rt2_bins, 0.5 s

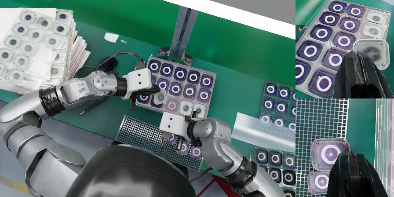R 184 -24 52, -9 44 -90, 98 17 -1, 1. L 259 66 107, 43 -74 -52, -87 -50 0, 1. Camera 102 20 720, 20 9 -98, 43 -90 0

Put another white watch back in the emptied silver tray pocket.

0 125 127 125 128 128 128 255 131 116 119 135 132 117 255
